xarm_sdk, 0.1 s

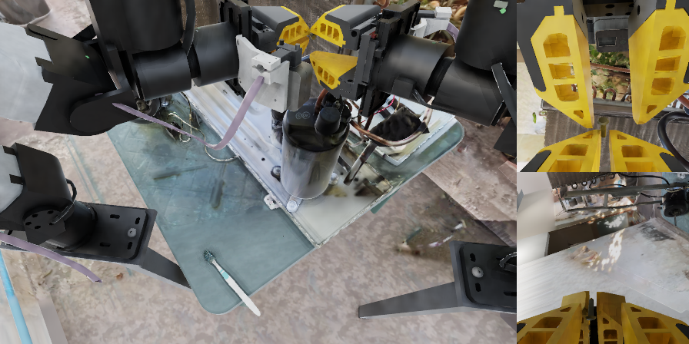R 211 -11 463, 54 81 -22, -33 -3 -94, 26. L 218 16 467, 55 -81 -20, -32 2 -95, 4. Camera -89 7 722, 44 12 -89, 13 -99 -7
right.set_servo_cartesian([211.5, -11.2, 463.3, -102.9, 14.3, -36.9])
right.set_gripper_position(231)
left.set_servo_cartesian([217.8, 16.0, 467.4, -101.9, -14.7, -143.0])
left.set_gripper_position(38)

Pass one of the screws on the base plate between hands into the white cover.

right.set_servo_cartesian([213.4, -9.3, 468.7, -102.1, 14.5, -36.7])
right.set_gripper_position(189)
left.set_gripper_position(16)
